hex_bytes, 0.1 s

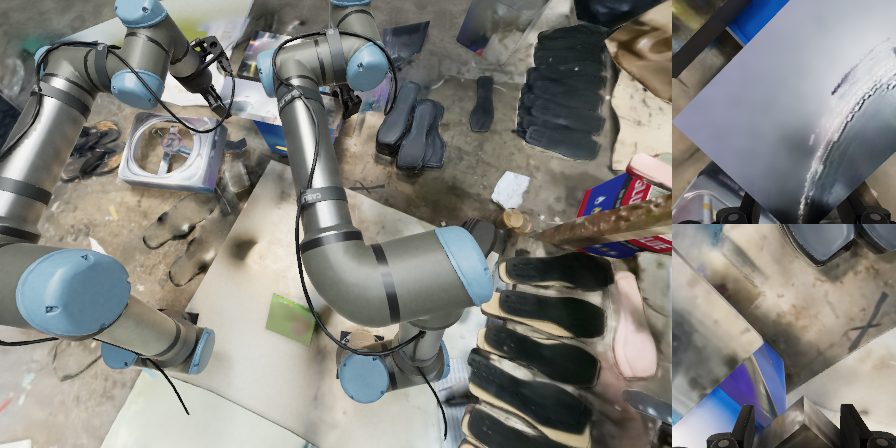R -25 701 493, -8 100 -6, 52 -1 -86, 59. L -357 701 506, 7 100 5, 51 0 -86, 54. Camera 980, -5 97 23, 100 5 0

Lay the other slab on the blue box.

8057FA82280080080080F8047F4823800800800848
